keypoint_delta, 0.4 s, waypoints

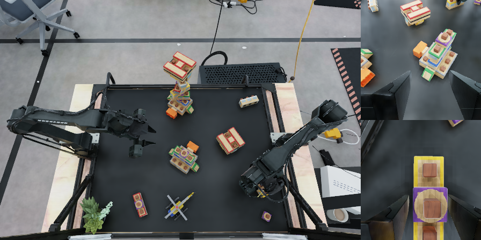R 346 983 127, 15 94 -30, -89 -1 -45, 45. L -114 811 290, 76 65 -1, -1 -1 -100, 45. Camera 1010, 0 91 41, 100 0 0

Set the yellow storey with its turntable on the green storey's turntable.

R500507500461500480541501521 L500500500500500496500500505
